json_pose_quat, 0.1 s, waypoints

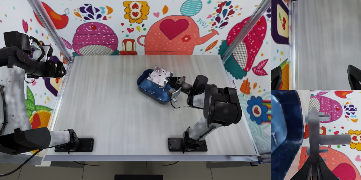R 344 -216 124, 60 79 -14, 9 10 99, 9. L 268 342 307, 46 -1 -89, 0 -100 1, 98. Camera -127 -36 838, 49 1 -87, 0 -100 -1
{"right": {"position": [0.344, -0.216, 0.124], "rotation": [0.206, 0.247, 0.712, 0.624], "gripper": 0.009}, "left": {"position": [0.268, 0.342, 0.307], "rotation": [0.006, 0.972, 0.000, 0.236], "gripper": 0.098}}

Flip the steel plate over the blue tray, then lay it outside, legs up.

{"right": {"position": [0.334, -0.196, 0.134], "rotation": [0.202, 0.252, 0.713, 0.623], "gripper": 0.000}, "left": {"position": [0.269, 0.342, 0.307]}}
